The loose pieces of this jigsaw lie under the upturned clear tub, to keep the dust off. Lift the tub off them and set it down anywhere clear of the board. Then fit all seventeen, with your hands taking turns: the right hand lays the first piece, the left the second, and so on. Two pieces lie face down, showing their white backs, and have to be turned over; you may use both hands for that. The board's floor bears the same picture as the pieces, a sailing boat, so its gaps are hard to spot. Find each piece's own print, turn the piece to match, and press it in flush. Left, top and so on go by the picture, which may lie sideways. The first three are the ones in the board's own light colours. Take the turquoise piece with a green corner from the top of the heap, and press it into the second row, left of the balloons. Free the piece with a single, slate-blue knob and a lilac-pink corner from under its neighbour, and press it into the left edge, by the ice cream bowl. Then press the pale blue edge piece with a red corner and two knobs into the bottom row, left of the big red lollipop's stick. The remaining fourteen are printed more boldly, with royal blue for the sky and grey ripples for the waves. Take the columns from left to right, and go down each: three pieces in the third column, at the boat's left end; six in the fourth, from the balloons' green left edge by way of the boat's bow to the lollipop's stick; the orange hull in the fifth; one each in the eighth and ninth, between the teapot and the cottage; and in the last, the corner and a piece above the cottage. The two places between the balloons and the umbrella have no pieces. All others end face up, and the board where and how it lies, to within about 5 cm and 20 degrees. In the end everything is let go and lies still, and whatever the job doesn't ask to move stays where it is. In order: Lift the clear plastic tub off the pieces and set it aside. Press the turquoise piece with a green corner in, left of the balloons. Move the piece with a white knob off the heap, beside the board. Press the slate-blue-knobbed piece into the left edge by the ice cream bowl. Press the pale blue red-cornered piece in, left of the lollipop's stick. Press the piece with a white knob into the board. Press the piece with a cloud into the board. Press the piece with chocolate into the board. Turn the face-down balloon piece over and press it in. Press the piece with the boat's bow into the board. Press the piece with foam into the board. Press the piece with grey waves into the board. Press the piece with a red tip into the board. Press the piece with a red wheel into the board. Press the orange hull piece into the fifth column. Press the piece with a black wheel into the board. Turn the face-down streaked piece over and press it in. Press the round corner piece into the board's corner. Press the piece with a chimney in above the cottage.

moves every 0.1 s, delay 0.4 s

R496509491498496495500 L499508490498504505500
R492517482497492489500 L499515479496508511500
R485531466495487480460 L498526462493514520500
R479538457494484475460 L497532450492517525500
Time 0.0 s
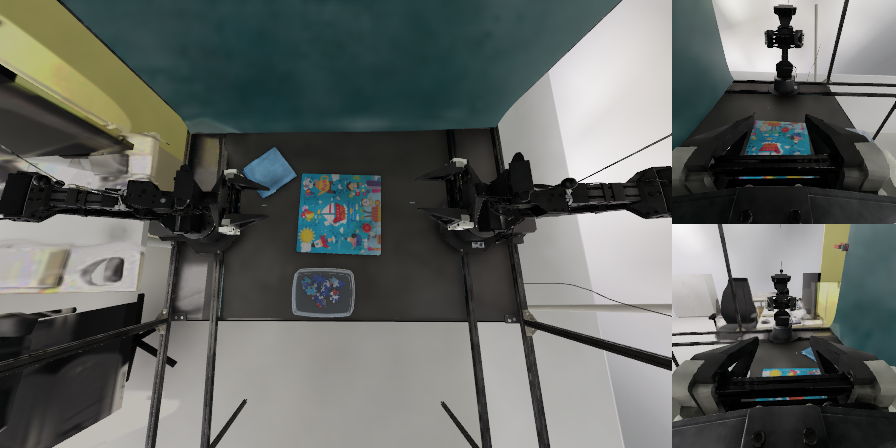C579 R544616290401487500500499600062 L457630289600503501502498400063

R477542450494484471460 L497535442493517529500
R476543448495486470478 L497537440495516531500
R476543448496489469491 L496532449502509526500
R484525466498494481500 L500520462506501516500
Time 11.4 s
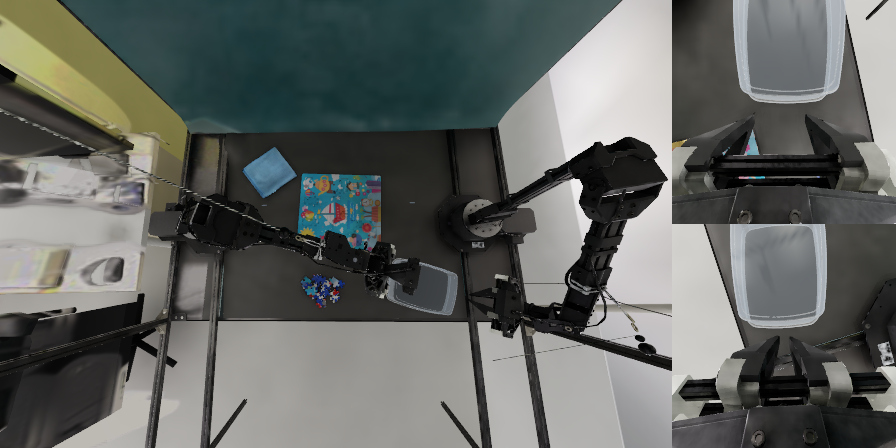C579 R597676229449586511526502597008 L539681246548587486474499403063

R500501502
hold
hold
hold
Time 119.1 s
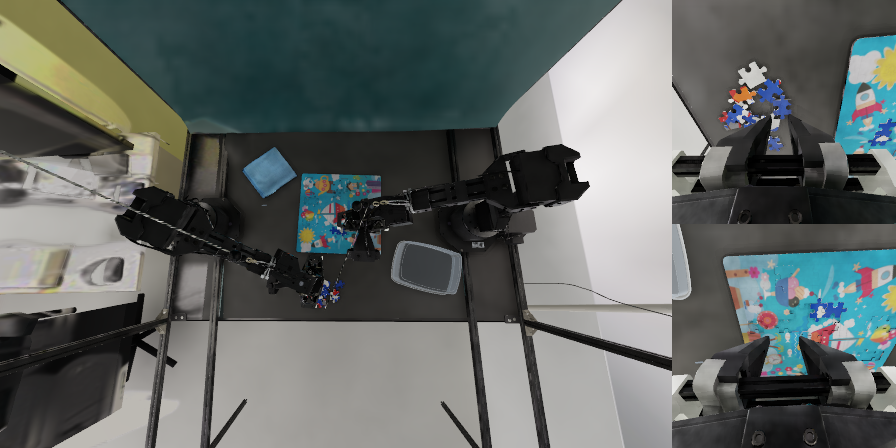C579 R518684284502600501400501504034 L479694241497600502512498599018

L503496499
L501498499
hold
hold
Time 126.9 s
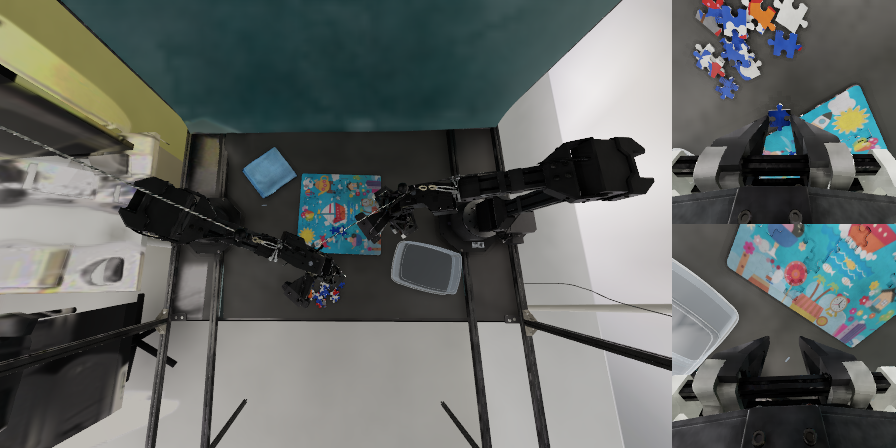C579 R541678290502600500444501583034 L487691251500600500423500564025

R515497505500517499500 L513507522500450501500
R508500503501509499500 L513507521499450501500
R504501502501504499500 L514507522499450501500
R501502501 L514507523499450501490
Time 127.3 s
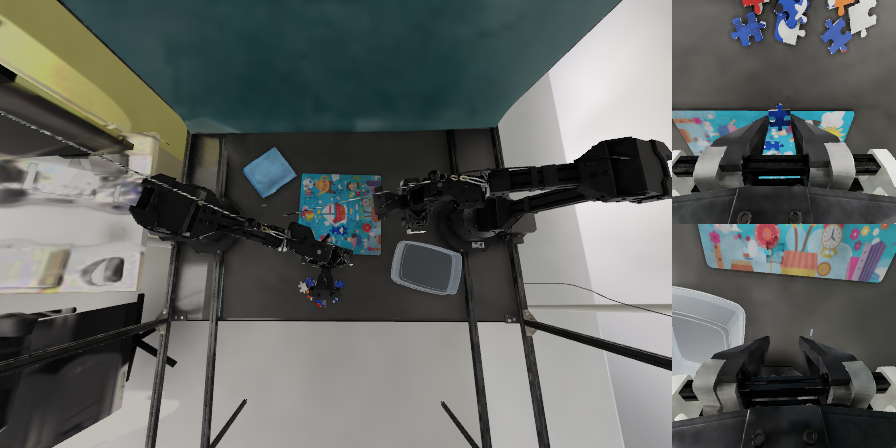C579 R553675293502600500492500600034 L491691258500600500400500504025

R501502502 L514507522500450501504
R501502501 L514508523500451501500
R501502501 L515508523500452500490
L518511525499461500490
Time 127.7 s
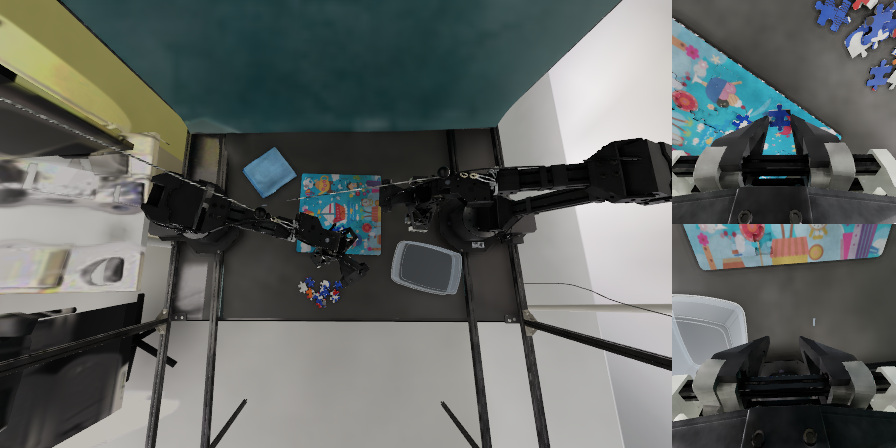C579 R556673294502600500507500600034 L496692266500600499424499436025

L521514527499470500504
L520516524500483501500
L517515519500493501500
L510511510
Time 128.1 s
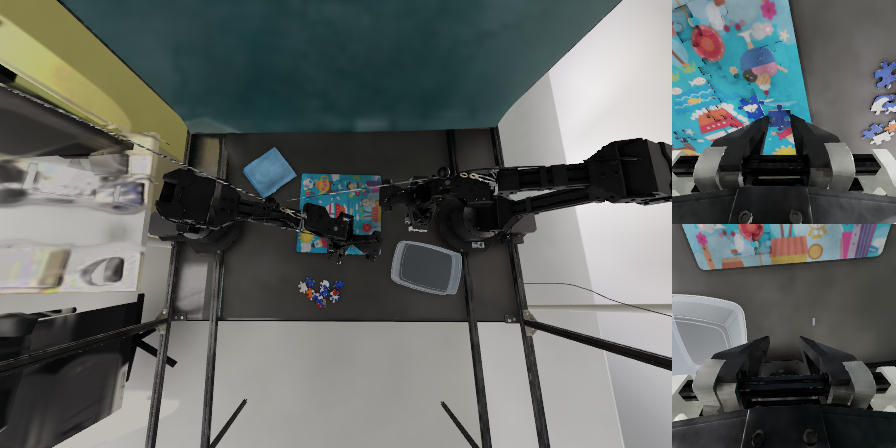C579 R557674294502600500507500600034 L500693272500600499470499405025

L504507504
L502504503
L501504502
L501504502
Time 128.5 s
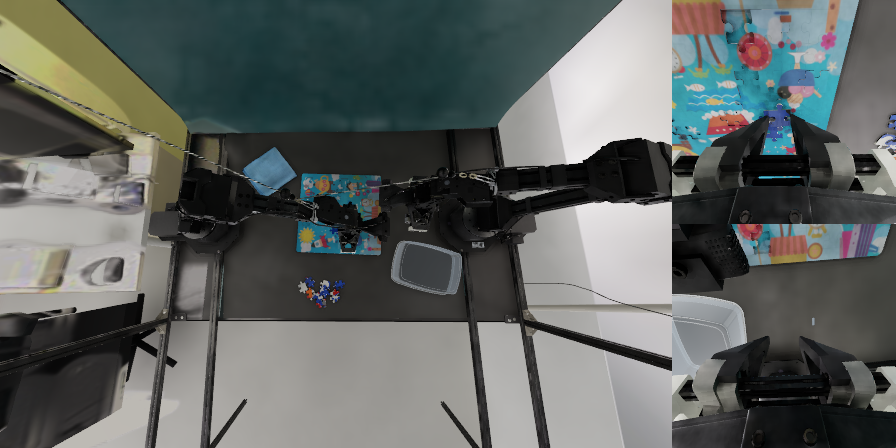C579 R557674294502600500507499600034 L507697280499600499496499400025

L501504502
L501503502
L501501502500500499490
L501501501500500499504
hold
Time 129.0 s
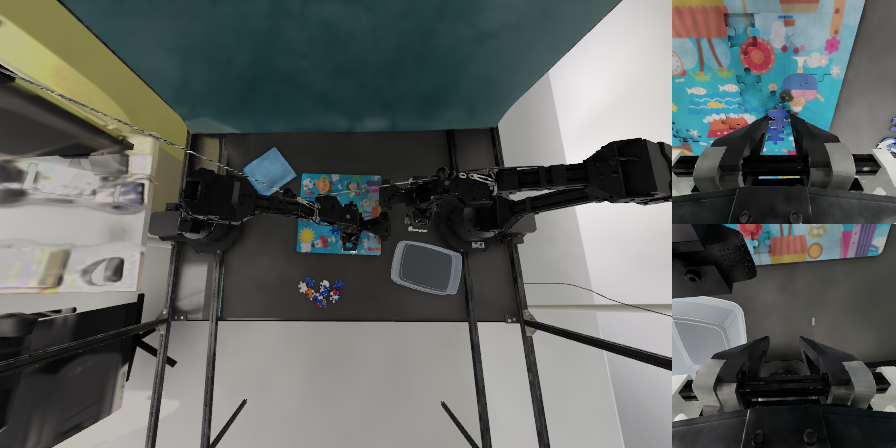C579 R557674294502600500507499600034 L508698280499600499496499400025

L499501501500500500490
hold
L498501500500500501504
hold
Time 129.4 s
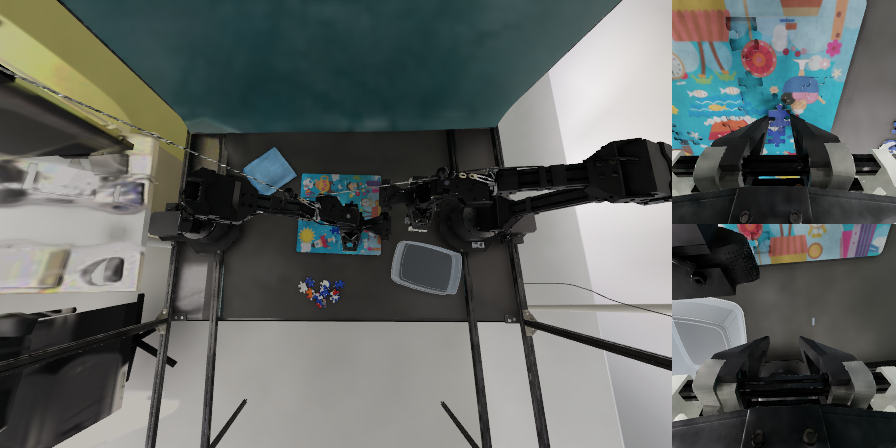C579 R557674294502600500507499600034 L508698281500600499496499400025

L498501500
hold
hold
L504504502
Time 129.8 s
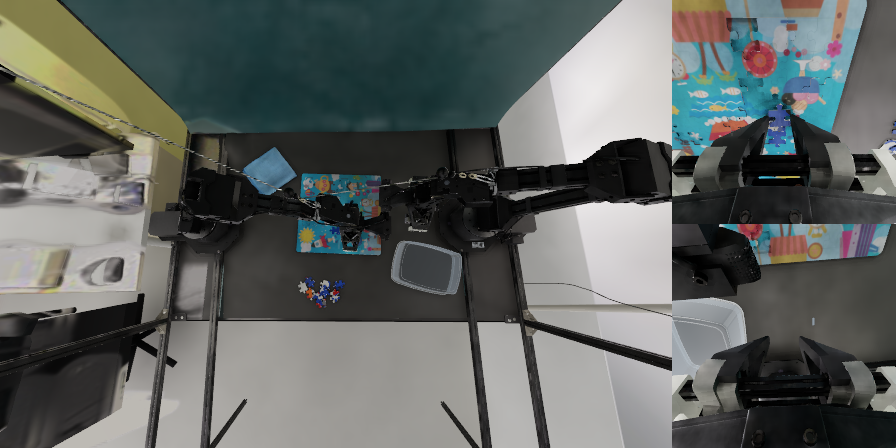C579 R557674294502600500507499600034 L509698281500600499496499400025

L509507505500500499500
L509504504
L508500503
L506498500
L505498500
L504499500
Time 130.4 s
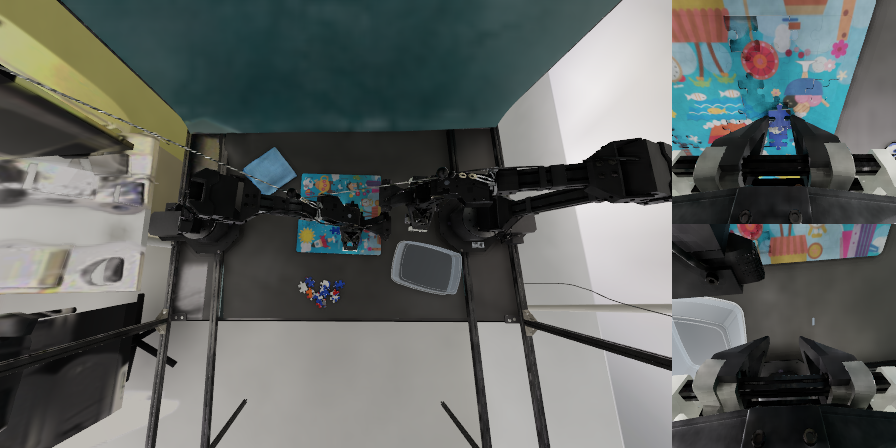C579 R557674294502600500507499600034 L509700282499600499496499400025

L504499500
L504498500
L502498500500500499490
L501499501500500500504
hold
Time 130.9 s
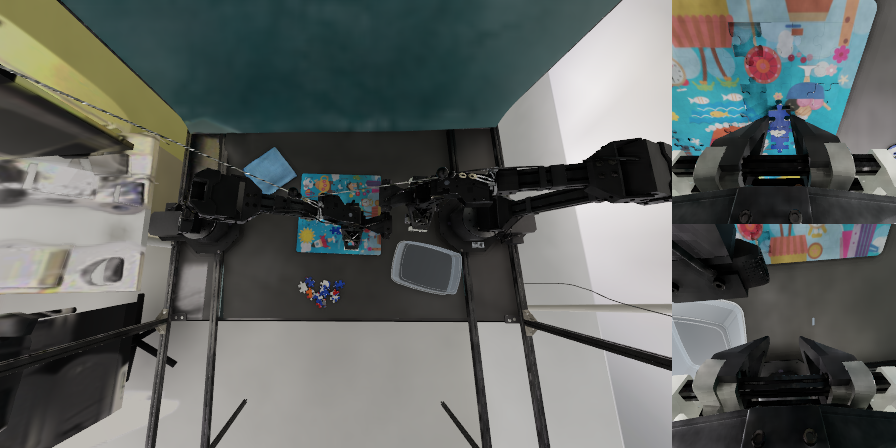C579 R557674294502600500507499600034 L510701282500600499496499400025

L500499500500500500490
hold
L500499500500500500504
L500499497
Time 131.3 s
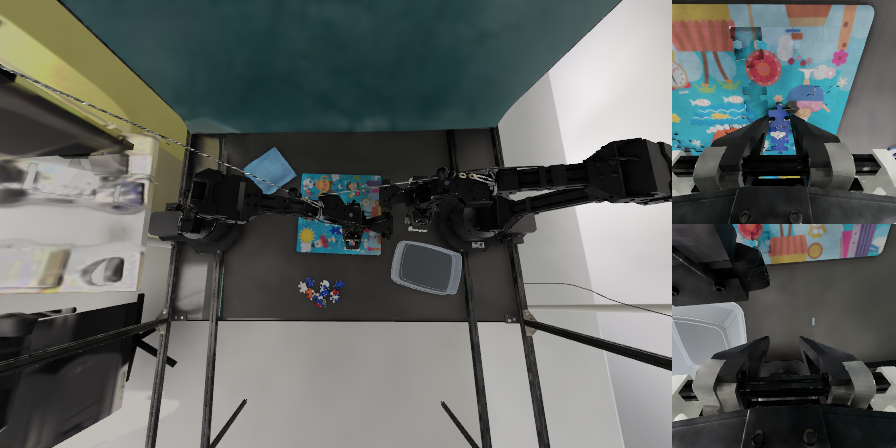C579 R557674294502600500507499600034 L510700282500600499496499400025

L499499495
L499500496
L500500496
L500499499
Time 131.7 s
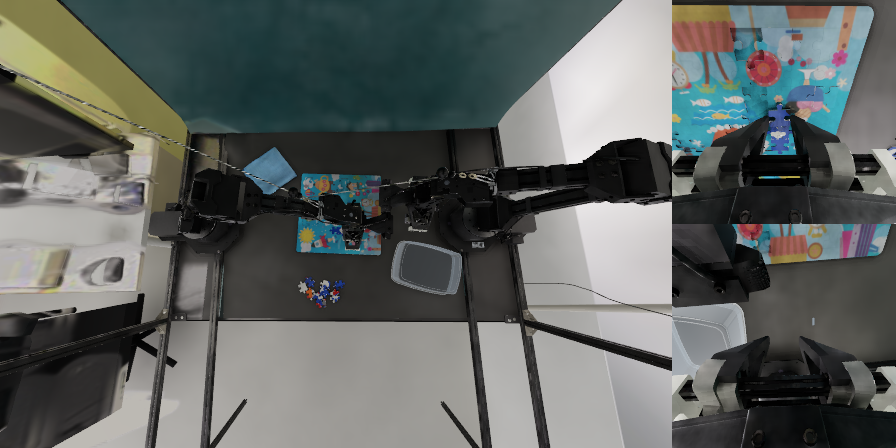C579 R557674294502600500507499600034 L511700282500600499496499400025

L500499502
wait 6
L500500500500500500514
L500500500500500500509
L500500500500500500505
hold
hold
hold
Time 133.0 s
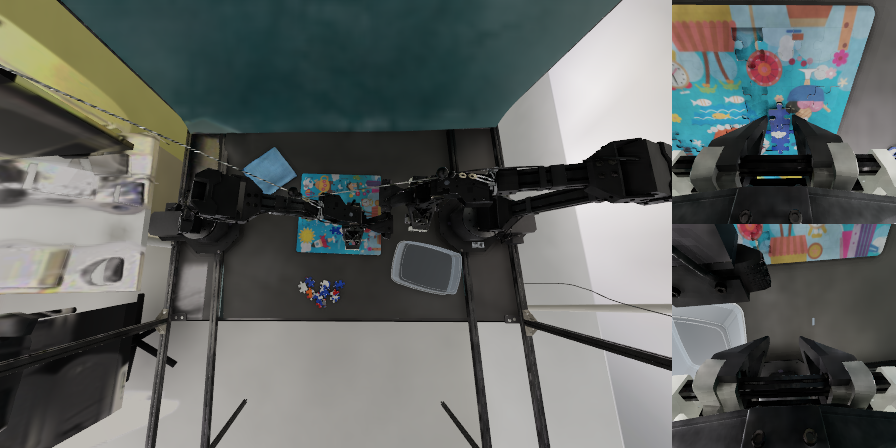C579 R557674294502600500507499600034 L510700282500600499496499400029

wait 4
L499499500500500500472
L499498500500500501472
L499499500500500501486
hold
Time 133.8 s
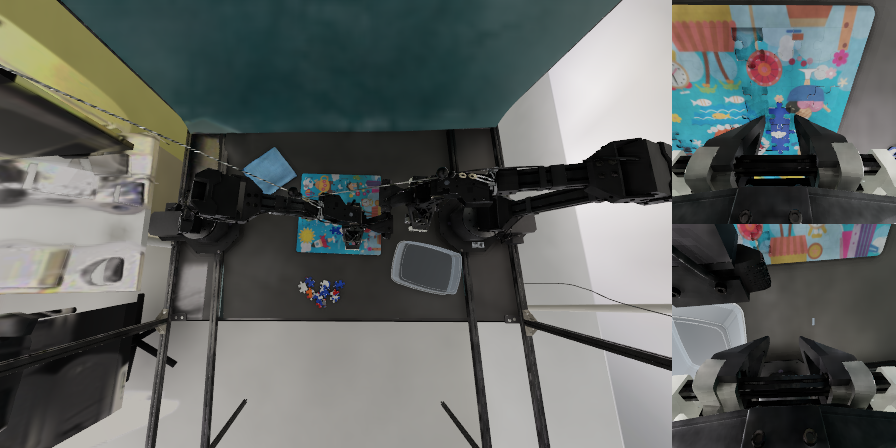C579 R557674294502600500507499600034 L510700282500600499496499400035

L501502500
L501505500
L502503500
L501503500
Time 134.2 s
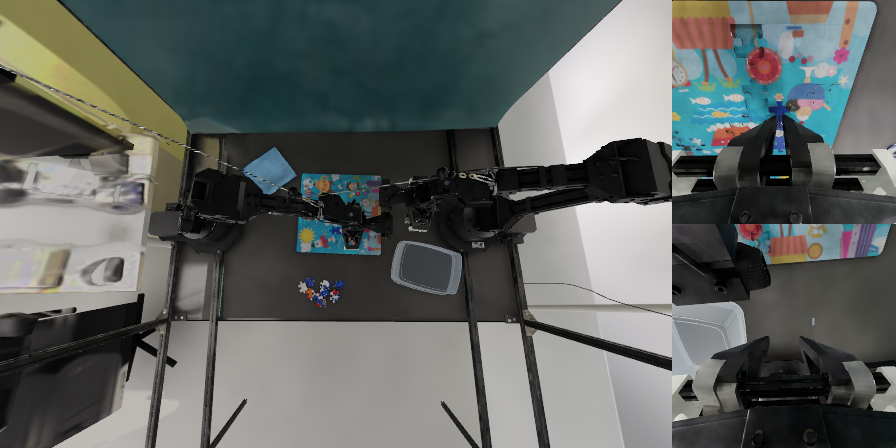C579 R557674294502600500507499600034 L510700282499600499496499400004

L500499500
L500495500
L494485500
L489475500
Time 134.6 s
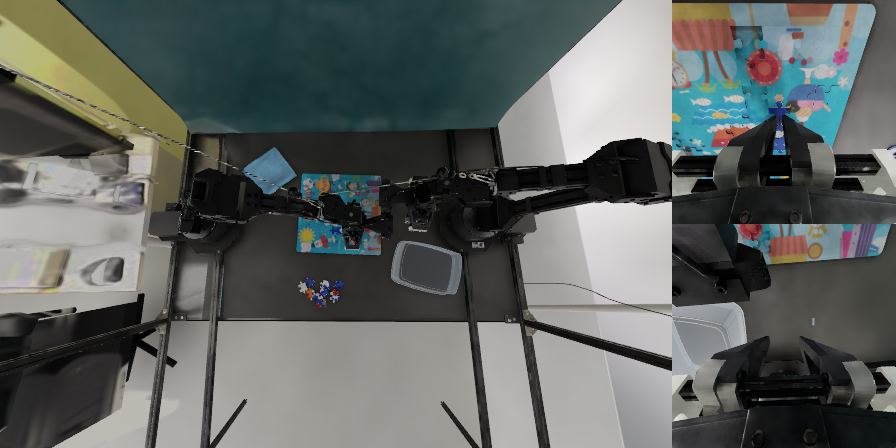C579 R557674294502600500507499600034 L510700282500600499496499400004

L471472489500496499531
L453476478500491499531
L441485466500489500518
L436494456500490500500
L437499450500491500500
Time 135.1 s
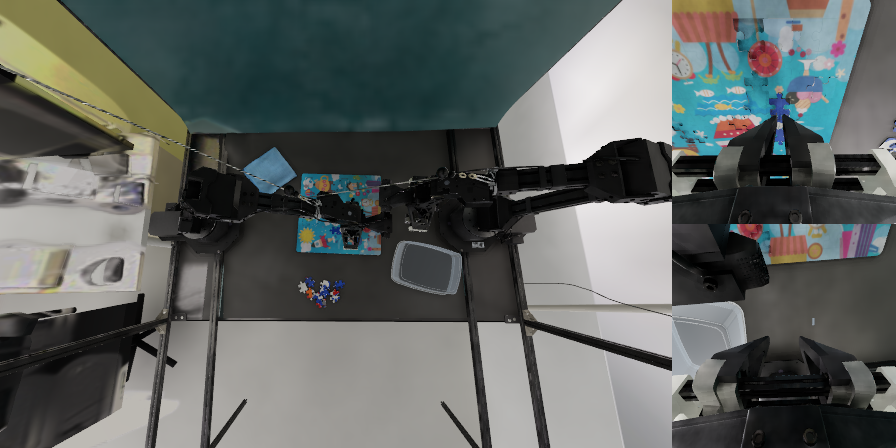C579 R557674294502600500507499600034 L507696282499600499497499400010

L439501449500491500500
L447502443500491501500
L454503437500492501500
L465503433500492501500
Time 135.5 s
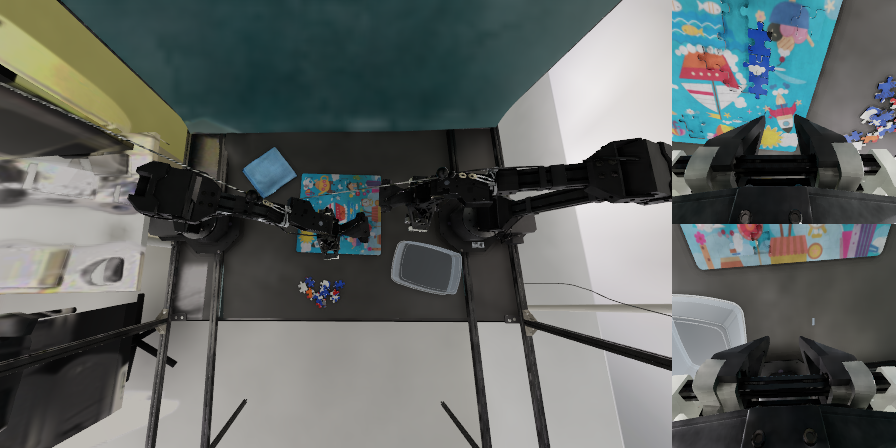C579 R557674294502600500507499600034 L489690272500600499513499401035

L473503432500492501500
L481511445501493501500
L488520457501495501500
L493526476
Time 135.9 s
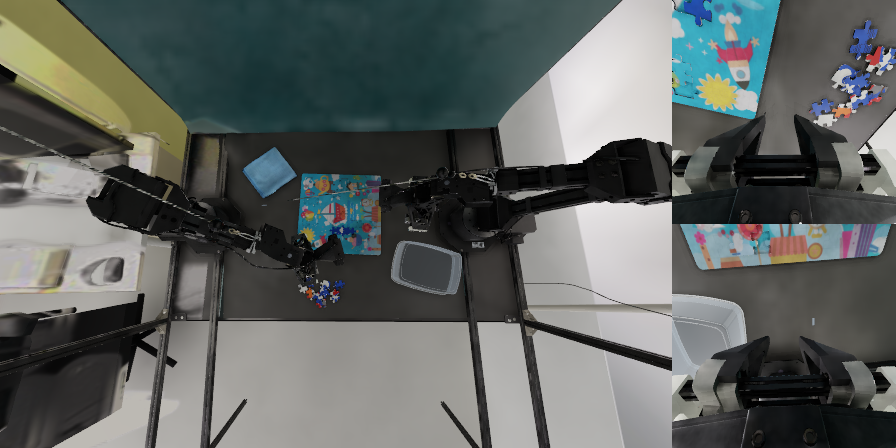C579 R557674294502600500507499600034 L472690252501600499526499404035

L497526490
L498518498
L497512500
L496509501
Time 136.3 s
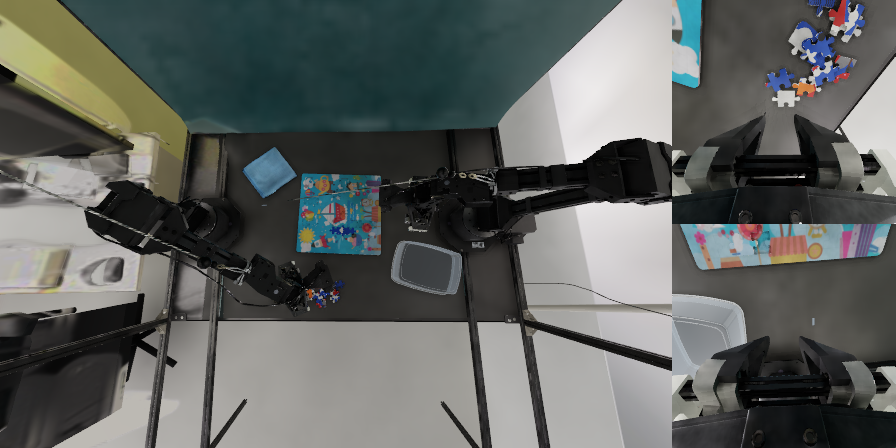C579 R557674294502600500507499600034 L466693234501600499535499406035

L495508501
L495508501
L496505501
L496504501
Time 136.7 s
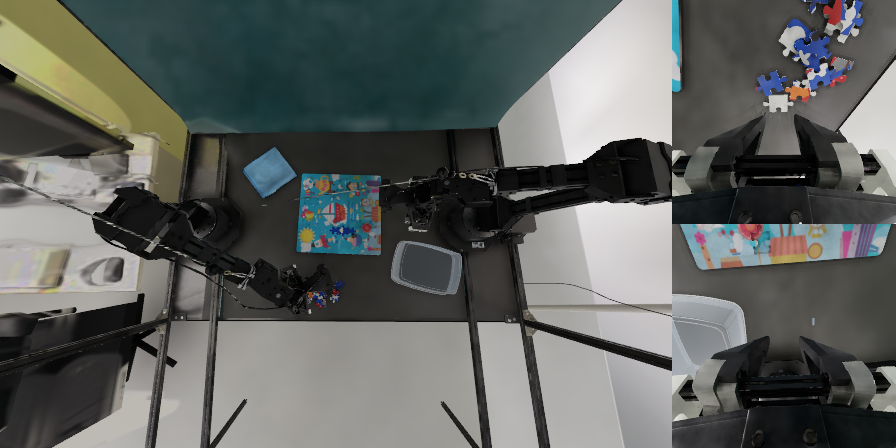C579 R557674294502600500507499600034 L467696232502600499535498406035

L497503500
L498501499
hold
hold
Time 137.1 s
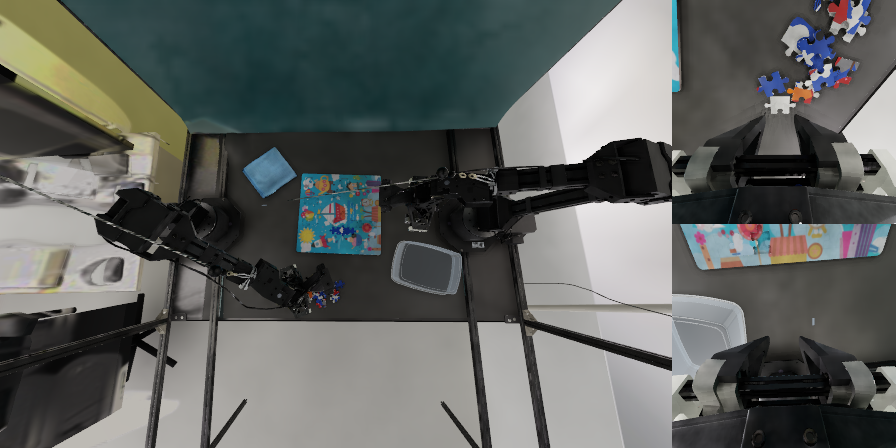C579 R557674294502600500507499600034 L466697233501600500535499407035

hold
hold
L500504500
L500507499
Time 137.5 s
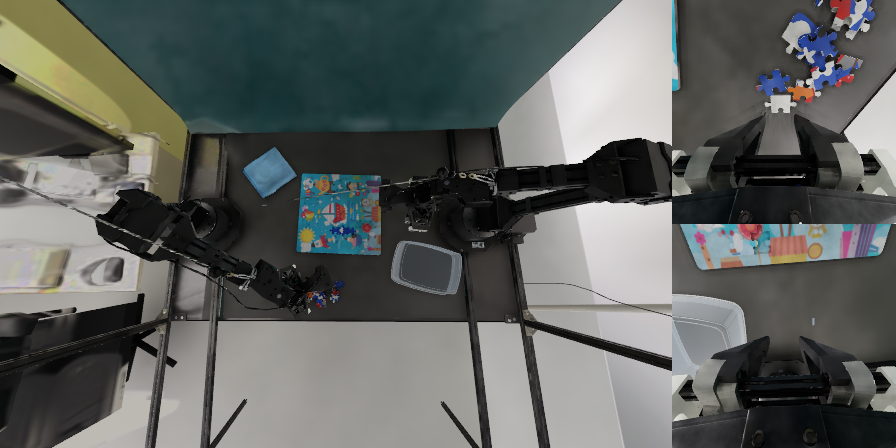C579 R557674294502600500507499600034 L466698232500600500535500406035

L500510499
L500512499
L500508499
L500504499
L500501500
hold
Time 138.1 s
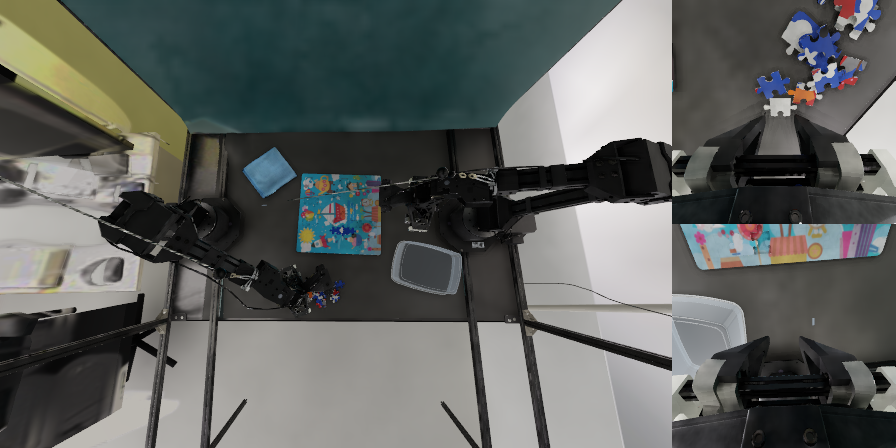C579 R557674294502600500507499600034 L466700232500600500535500406035

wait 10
L499501500500500500482
L499501500500500500482
L500501500500500500489
L500501501500500500493
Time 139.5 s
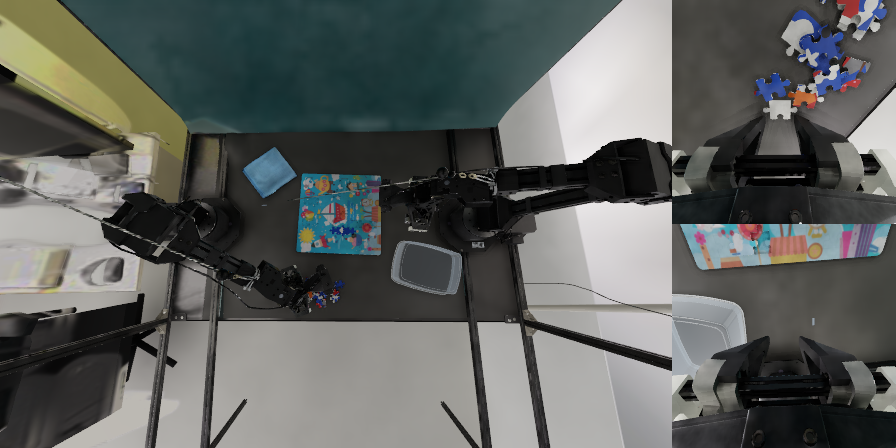C579 R557674294502600500507499600034 L466702232500600500535500406035

L500501501500500500493
L500501501500500500493
hold
hold
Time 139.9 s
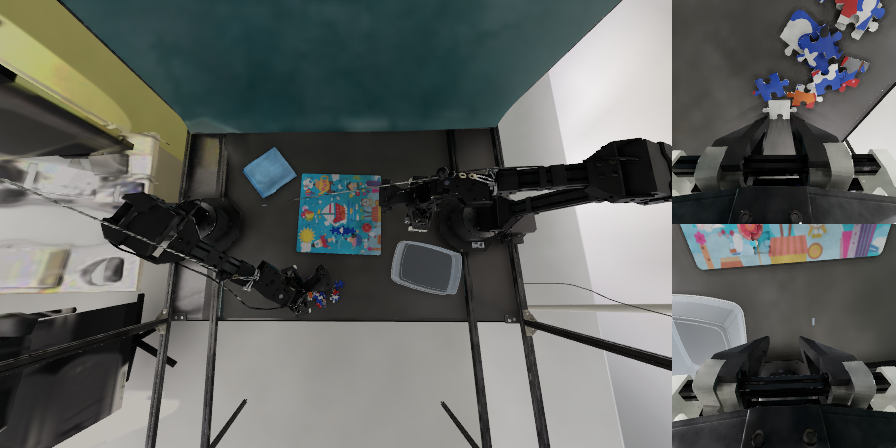C579 R557674294502600500507499600034 L466702232500600500535500406024

L500488501500499500490
L501476502499499499490
R492499499500499509500 L511462516492489488504
R483497499501498519500 L522451529484480477500
R470494498502498534500 L532453544479472469490
R460491498503497544500 L536459552476468465490
R453489496503496550500 L535464553475468463504
R450488495503496552500 L534465553476468462500
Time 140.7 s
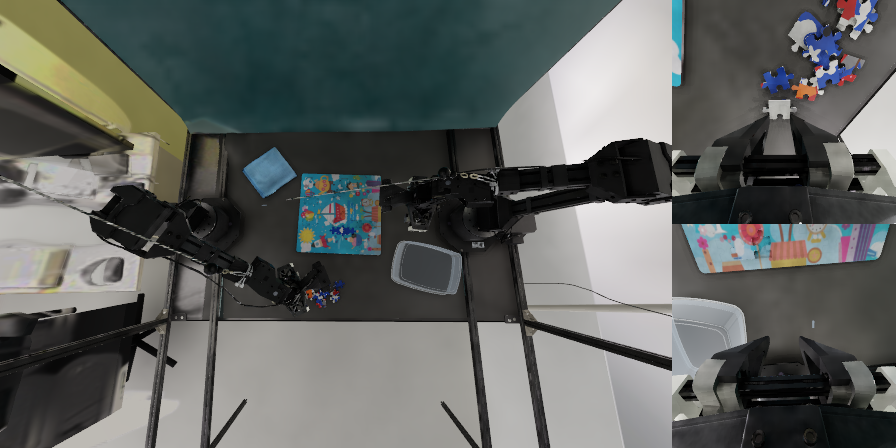C579 R555674294496600501507500600034 L466695235506600496541494409024

R451488495503497549500 L534467555476470460490
R467490497501498535500 L523477536485482473490
R470493497501498531500 L523477537486483472504
R476494497501498525500 L515484523491489482500
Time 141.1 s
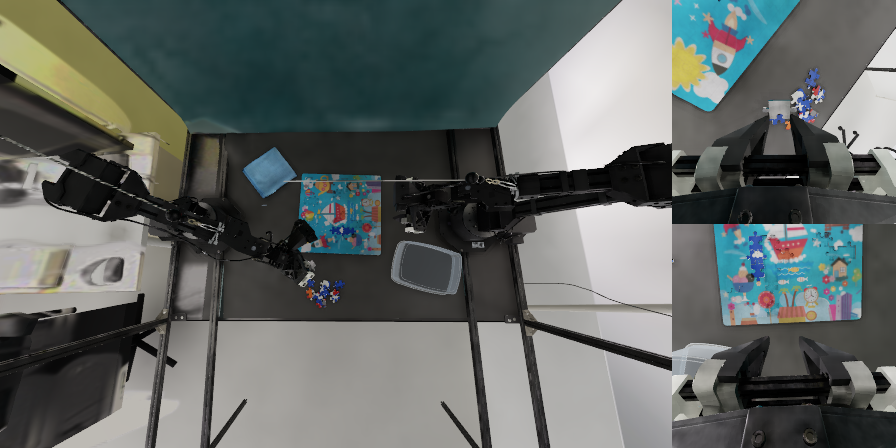C579 R541672293446584502504500600034 L477682252550584481560450438024

R471493497501498529500 L521482536488485475490
R476494497500498524500 L515490527492490482490
R471492497500497528500 L520485537488487475504
R476494498500498524500 L514489526492491482500
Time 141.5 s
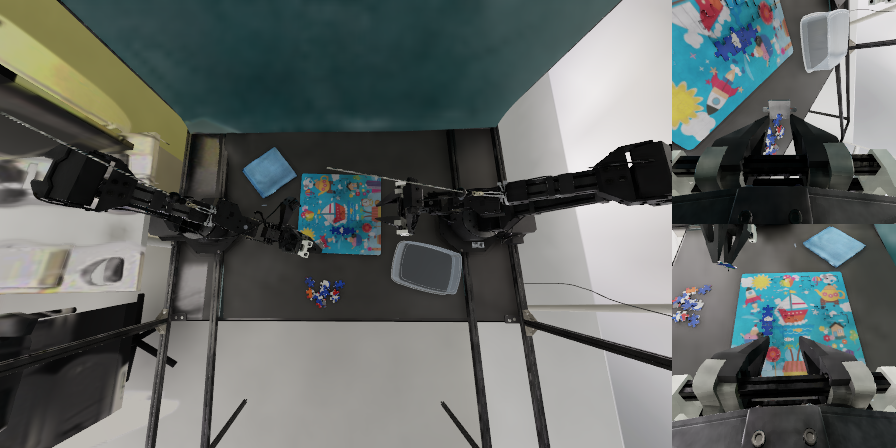C579 R527668292415552502502499600034 L486674265581557483549419467024

R470493499499499523500 L515487531491490479490
R461490499499499522500 L518487534490489476490
R464491499500499515500 L517487533491490477504
R471493500500500508500 L514488529494492481500
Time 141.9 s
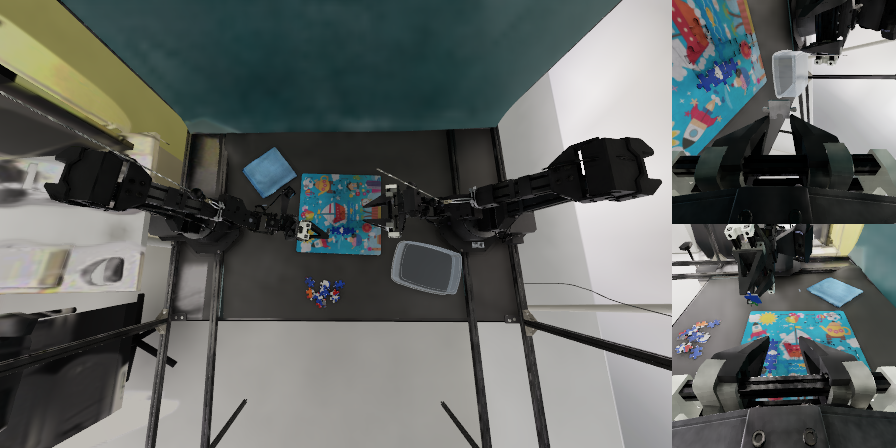C579 R517667291403524499499499600034 L492670275594532489531406485024

R484495500500500503500 L510489518497495488490
R492495499 L506492509499497494490
R497496499 L504494505500498497504
R498496499 L504495504
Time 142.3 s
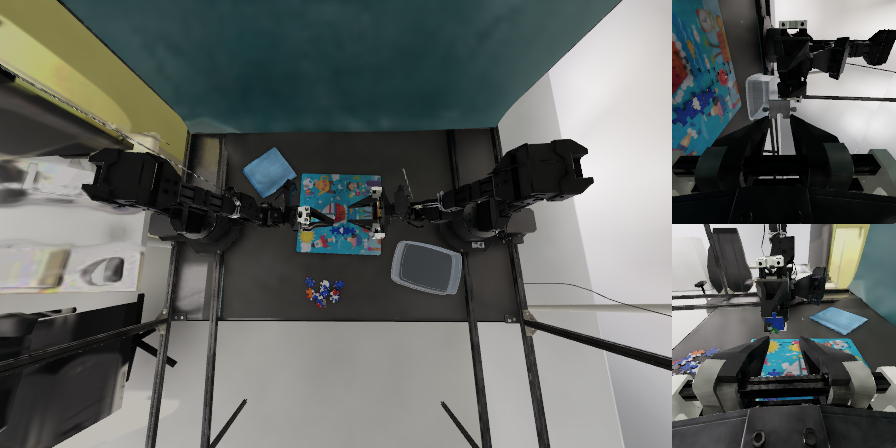C579 R506666291400503498498500600034 L497667285600508498508400499024

R499496499 L504496503501499498490
R499496499 L504495503
R499496499 L503496503501499498504
R499496499 L501498503
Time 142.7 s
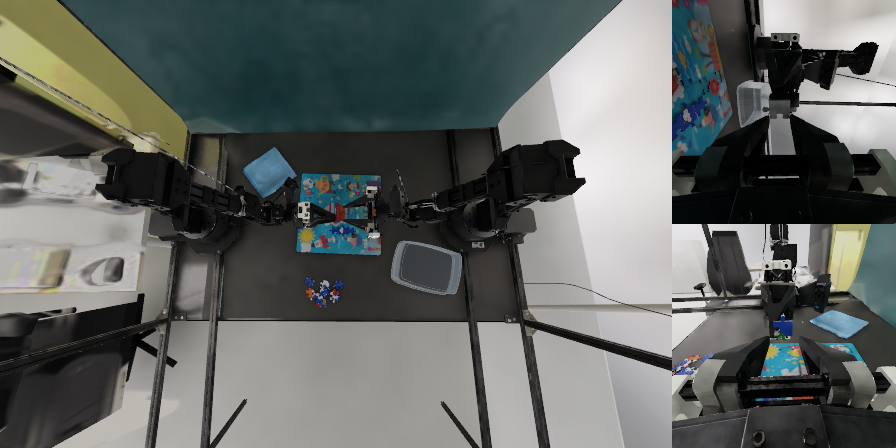C579 R503665291400503498498500600034 L498666288600502500502400502024

R500497499 L501499502501500499490
R500498499
R500498499
L500500500500500500504
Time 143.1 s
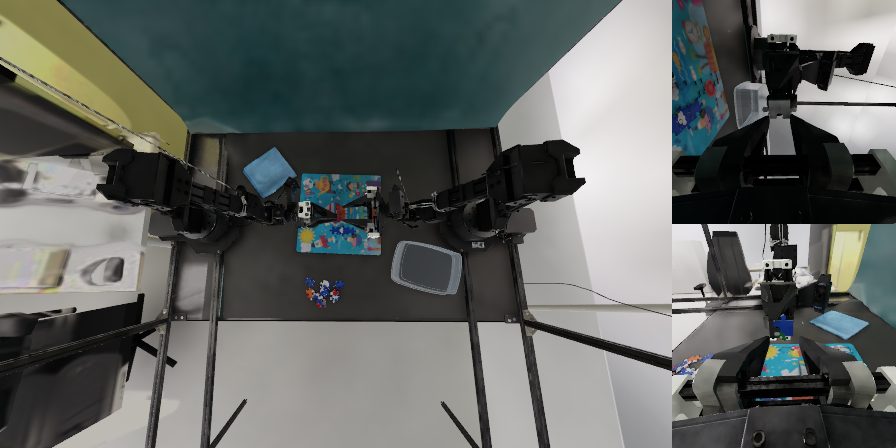C579 R503665291400502498498500600034 L498665288600500501500400502024

hold
L499500500500500500490
hold
L499500500500500500504
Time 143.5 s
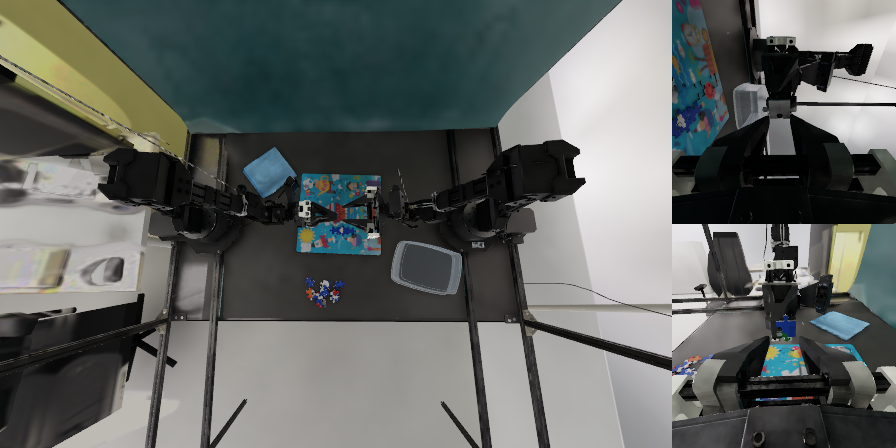C579 R503665291400502498498500600034 L499665288600500501500400501024

hold
L500500500500500500490
R495499503499501501500
R489497505 L500500500500500500504
